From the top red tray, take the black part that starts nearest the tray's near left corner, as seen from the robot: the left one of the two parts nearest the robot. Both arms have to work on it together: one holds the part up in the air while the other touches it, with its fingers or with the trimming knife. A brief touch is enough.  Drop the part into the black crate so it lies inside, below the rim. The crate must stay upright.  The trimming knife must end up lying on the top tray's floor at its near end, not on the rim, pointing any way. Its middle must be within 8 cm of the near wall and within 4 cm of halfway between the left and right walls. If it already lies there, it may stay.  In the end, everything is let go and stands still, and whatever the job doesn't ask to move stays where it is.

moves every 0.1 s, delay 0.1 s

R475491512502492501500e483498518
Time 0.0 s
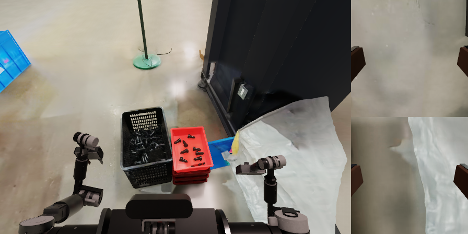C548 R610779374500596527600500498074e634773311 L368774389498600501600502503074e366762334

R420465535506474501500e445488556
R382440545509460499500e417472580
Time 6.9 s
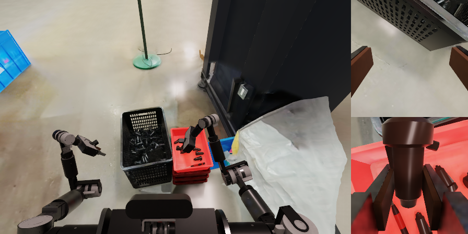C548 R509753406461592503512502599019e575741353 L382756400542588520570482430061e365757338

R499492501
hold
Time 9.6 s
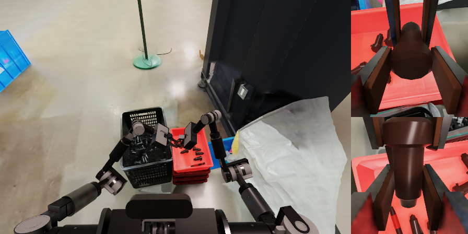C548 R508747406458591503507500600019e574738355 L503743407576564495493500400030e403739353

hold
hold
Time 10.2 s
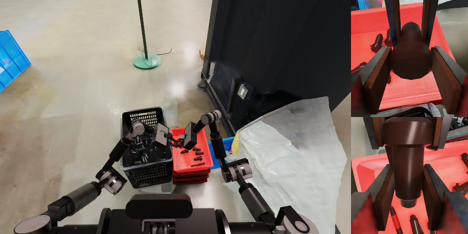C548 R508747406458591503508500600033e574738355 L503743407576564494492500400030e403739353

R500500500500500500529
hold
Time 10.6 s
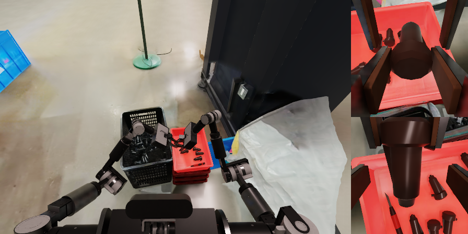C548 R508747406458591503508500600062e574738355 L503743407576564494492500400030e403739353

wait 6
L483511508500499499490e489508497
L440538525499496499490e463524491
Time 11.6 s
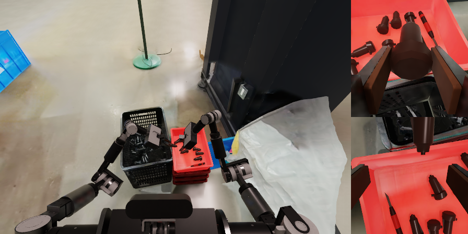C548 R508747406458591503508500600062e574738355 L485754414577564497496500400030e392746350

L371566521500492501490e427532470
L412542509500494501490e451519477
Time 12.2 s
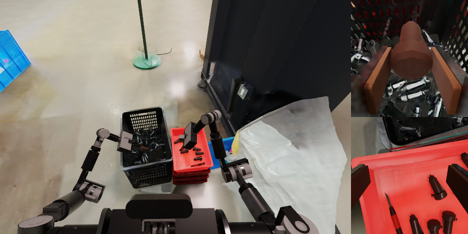C548 R508747406458591503508500600062e574738355 L441776421577564504505500400030e367756340

hold
L500500500500500500533
L500500500500500500533
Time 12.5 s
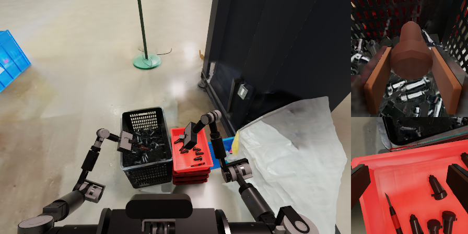C548 R508747406458591503508500600062e574738355 L441776421577564504505500400035e367757340

L500500500500500500523
hold
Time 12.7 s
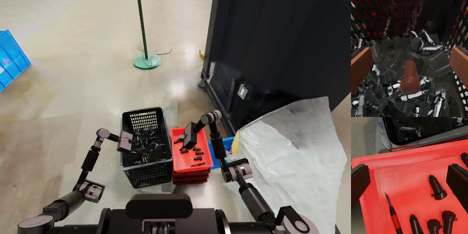C548 R508747406458591503508500600062e574738355 L441776421577564504505500400062e367757340

hold
hold
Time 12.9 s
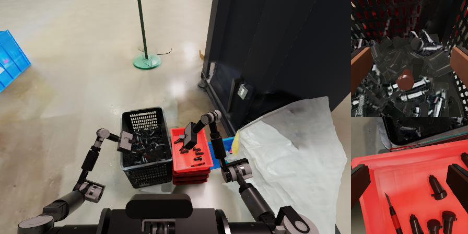C548 R508747406458591503508500600062e574738355 L441776421577564504505500400062e367757340

L500494500
L500488500
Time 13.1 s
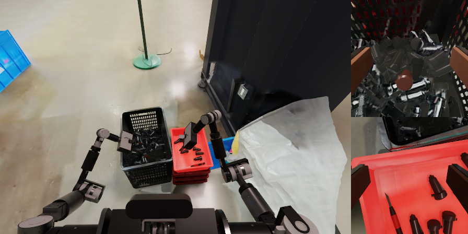C548 R508747406458591503508500600062e574738355 L441776421577564504505500400062e367756340

L500486501
L500486501
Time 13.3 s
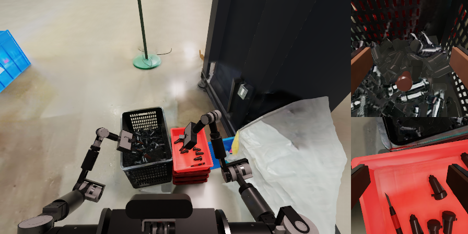C548 R508747406458591503508500600062e574738355 L441773421577564504505500400062e367755341

L500485500
L500485500
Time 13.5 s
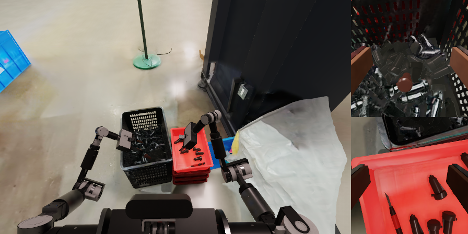C548 R508747406458591503508500600062e574738355 L441770421577564504505500400062e367755342

L500488501
L500494501
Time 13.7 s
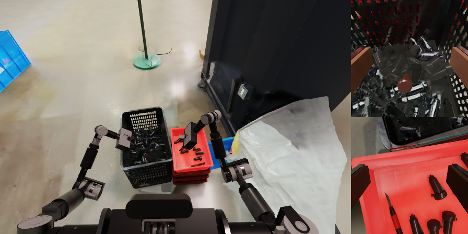C548 R508747406458591503508500600062e574738355 L441767421577564504505500400062e367754343

hold
hold
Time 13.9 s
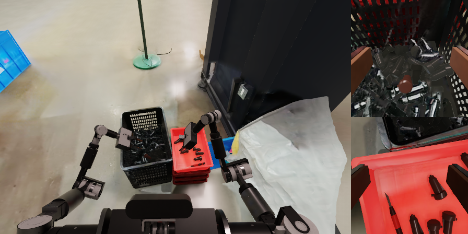C548 R508747406458591503508500600062e574738355 L441767421577564504505500400062e367753343

hold
hold
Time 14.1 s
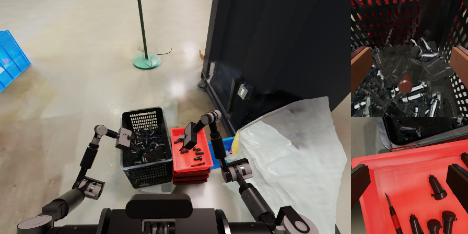C548 R508747406458591503508500600062e574738355 L441767421577564504505500400062e367753343

hold
hold
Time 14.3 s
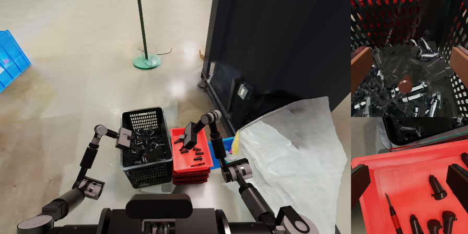C548 R508747406458591503508500600062e574738355 L441767421577564504505500400062e367753343

hold
hold
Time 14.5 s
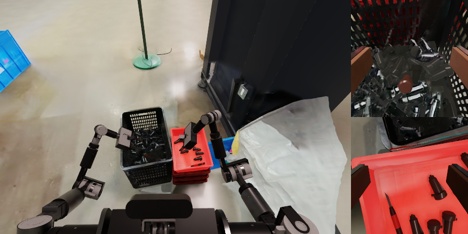C548 R508747406458591503508500600062e574738355 L441767421577564504505500400062e367753343

hold
hold
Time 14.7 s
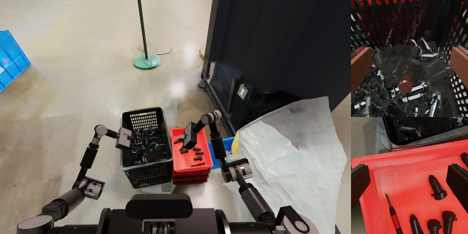C548 R508747406458591503508500600062e574738355 L441767421577564504505500400062e367753343

hold
hold
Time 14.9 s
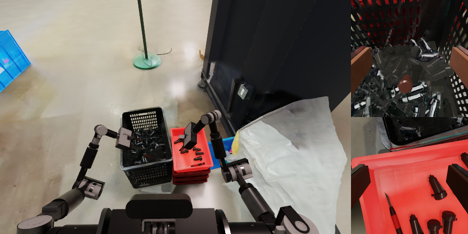C548 R508747406458591503508500600062e574738355 L441767421577564504505500400062e367753343

hold
hold
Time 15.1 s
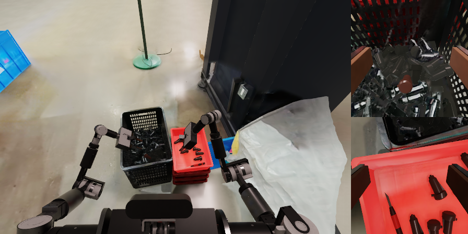C548 R508747406458591503508500600062e574738355 L441767421577564504505500400062e367753343

done
